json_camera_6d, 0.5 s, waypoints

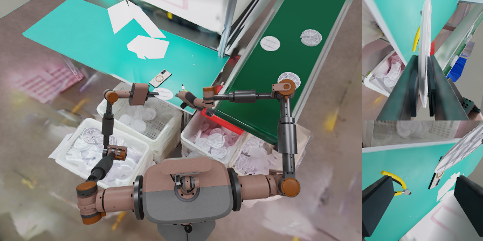R -1 -133 1260, -48 -20 85, -69 -51 -51, 62. L -153 -160 1279, 82 -7 57, 34 -74 -58, 7. Camera 1606, -1 -46 -89
{"right": {"position": [-0.001, -0.133, 1.260], "rotation": [-0.539, 0.835, -0.112, -0.692, -0.514, -0.507], "gripper": 0.062}, "left": {"position": [-0.153, -0.160, 1.279], "rotation": [-0.459, -0.667, 0.587, 0.338, -0.742, -0.578], "gripper": 0.007}}

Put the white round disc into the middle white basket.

{"right": {"position": [0.017, -0.159, 1.291], "rotation": [-0.187, 0.974, -0.127, -0.927, -0.218, -0.306], "gripper": 0.069}, "left": {"position": [-0.176, -0.155, 1.290], "rotation": [-0.658, -0.591, 0.467, 0.466, -0.807, -0.364], "gripper": 0.000}}
